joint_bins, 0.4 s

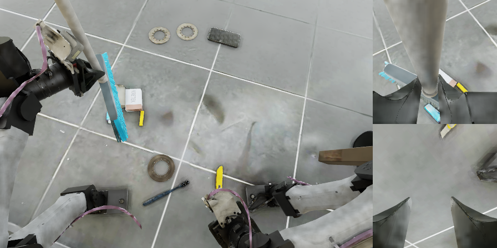R joints 117 76 58 -71 15 83, -86 -120 117, 21 14 -97, 55 -84 0, 52. L joints 5 68 63 -24 45 30, 343 237 278, 69 -64 -35, -71 -69 -14, 21. Camera 30 21 737, 32 -3 -95, -3 -100 2

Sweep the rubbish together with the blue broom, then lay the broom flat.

128 128 128 128 128 128 154 133 134 135 113 98 149 0
